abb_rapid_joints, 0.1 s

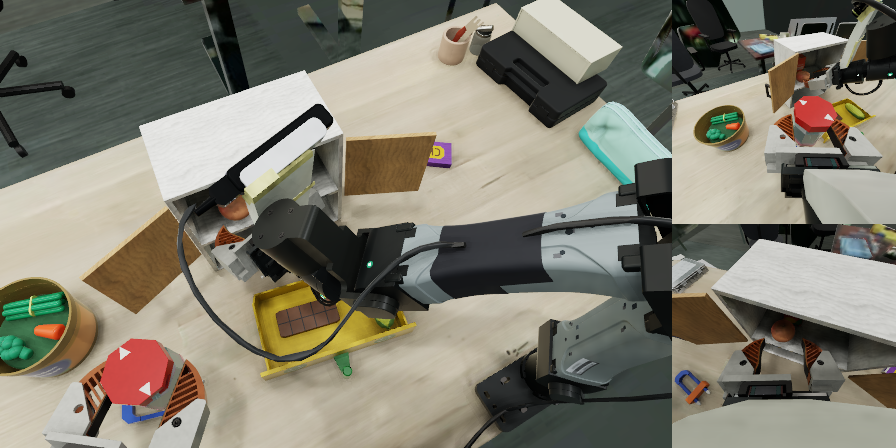R joints 47 94 51 10 25 15, 372 32 131, 82 27 -50, 31 -95 0, 77. L joints 40 33 21 -40 66 48, 219 209 165, 78 -53 -32, -57 -82 0, 63. Camera 66 58 659, 41 -21 -89, -46 -89 0
T_ROB_R: MoveAbsJ [46.6,94.0,50.7,9.9,24.8,15.2], vmax, fine, tool0;
T_ROB_R: g_MoveTo 77.0;
T_ROB_L: MoveAbsJ [39.5,32.7,21.1,-39.9,65.5,48.3], vmax, fine, tool0;
T_ROB_L: g_MoveTo 62.9;

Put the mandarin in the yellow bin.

T_ROB_R: MoveAbsJ [46.6,94.0,50.7,10.0,24.5,15.0], vmax, fine, tool0;
T_ROB_R: g_MoveTo 78.3;
T_ROB_L: g_MoveTo 47.7;
